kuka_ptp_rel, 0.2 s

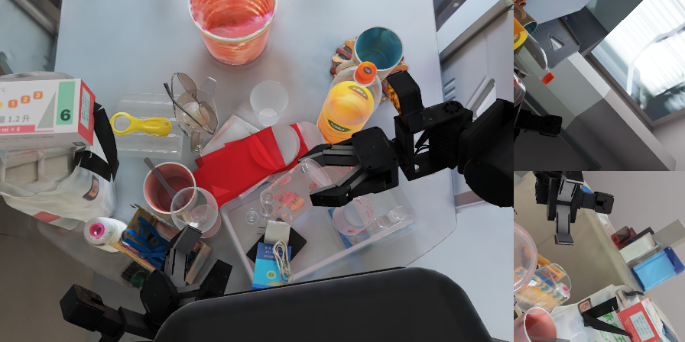R joints 0 -50 23 -115 -51 31 62, 286 -78 254, -15 98 -15, 85 5 -52, 61. L joints 58 20 -11 -132 48 -5 -35, 216 75 283, 73 -66 18, -55 -41 73, 96. Camera 159 20 898, 23 -3 -97, -14 -99 0

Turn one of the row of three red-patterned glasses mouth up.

R: PTP_REL {A1 1.39, A2 0.46, A3 -0.96, A4 0.41, A5 -1.77, A6 -0.39, A7 -0.03}
R: GRIP(47.5)
L: PTP_REL {A1 -1.49, A2 -1.31, A3 -1.78, A4 1.70, A5 -0.14, A6 -0.55, A7 -1.17}
L: GRIP(95.4)
